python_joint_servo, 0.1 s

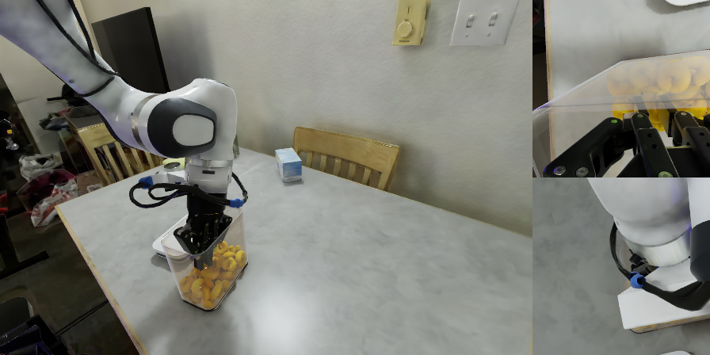R joints -19 24 14 -124 -13 129 84, 475 -57 70, -30 -4 -95, 94 13 -31, 19. Camera 295 -442 464, 62 63 -47, 68 -73 -7
arm.servo_j([-0.339, 0.416, 0.248, -2.164, -0.222, 2.252, 1.467])
arm.gripper.move(0.019)

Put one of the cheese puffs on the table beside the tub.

arm.servo_j([-0.337, 0.433, 0.245, -2.164, -0.229, 2.269, 1.471])
arm.gripper.move(0.020)
